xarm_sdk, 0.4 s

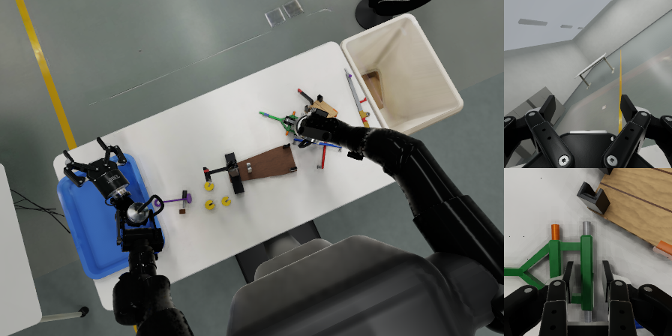R 430 -207 15, 29 -13 -95, -64 -76 -10, 31. L 539 455 228, 94 30 13, 32 -72 -62, 88. Camera 235 51 926, 11 -4 -99, -33 -94 0
right.set_servo_cartesian([430.4, -206.8, 15.5, -174.3, -17.7, -41.6])
right.set_gripper_position(295)
left.set_servo_cartesian([539.4, 454.6, 227.8, -78.0, -50.8, -81.6])
left.set_gripper_position(850)

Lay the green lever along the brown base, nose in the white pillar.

right.set_servo_cartesian([428.3, -204.5, 16.7, -174.3, -17.3, -41.2])
right.set_gripper_position(296)
left.set_servo_cartesian([539.5, 454.6, 227.9, -77.9, -50.8, -81.6])
